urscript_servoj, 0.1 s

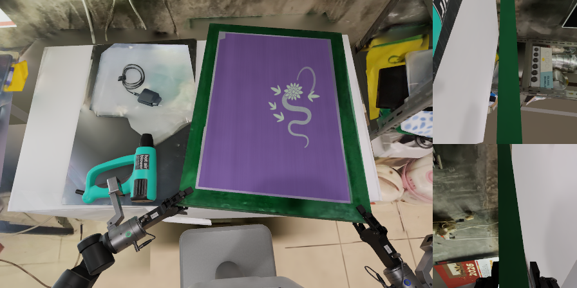R joints -77 4 55 -133 133 52 10, 213 -327 126, 92 36 -15, -17 3 -98, 35. L joints 58 62 -24 -133 -141 32 -9, 285 109 125, 47 -88 -9, 15 -3 99, 70. Camera 184 43 854, 32 -2 -95, -7 -100 0
servoj([-1.3509, 0.0719, 0.9527, -2.3242, 2.3259, 0.9068, 0.1693]) # right
rq_move(127) # right
servoj([1.0116, 1.0873, -0.4117, -2.3230, -2.4634, 0.5653, -0.1535]) # left
rq_move(1) # left

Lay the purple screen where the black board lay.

servoj([-1.3458, 0.0909, 0.9584, -2.3087, 2.3377, 0.9078, 0.1685]) # right
rq_move(255) # right
servoj([1.0244, 1.0718, -0.4281, -2.3183, -2.4554, 0.5853, -0.1540]) # left
rq_move(0) # left
